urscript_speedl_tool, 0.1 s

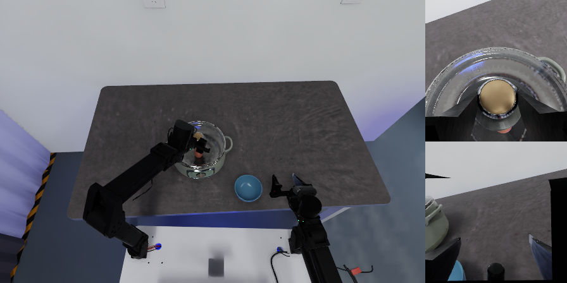R 302 859 367, -20 22 95, 95 27 14, 91. L -48 804 518, 37 62 69, 88 0 -47, 47. Camera 986, 1 85 53, 100 -2 0

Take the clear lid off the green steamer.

speedl(in_tool([0.000, 0.000, 0.000, 0.00, 0.00, 0.00]), a=5) # right
rq_move(0) # right
speedl(in_tool([0.094, -0.005, -0.085, 0.00, 0.00, 0.00]), a=5) # left
rq_move(247) # left
